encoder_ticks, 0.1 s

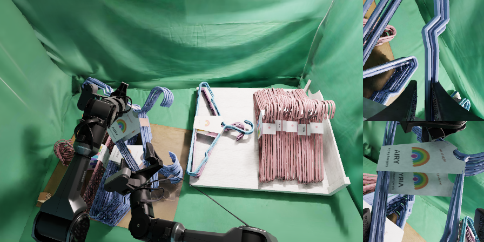R joints 78 129 -109 -91 62 71, 300 201 259, 96 25 -11, 27 -82 50, 99. L joints -15 97 -102 24 59 -83, 467 269 309, 70 16 -69, 68 -45 58, 14. Camera 2 3 910, 54 8 -84, 3 -100 -8
2931,3515,807,1011,2749,2855,99,1876,3156,882,2316,2725,1107,14

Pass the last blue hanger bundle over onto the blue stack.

2952,3503,847,1030,2764,2865,100,1878,3147,876,2312,2725,1109,0
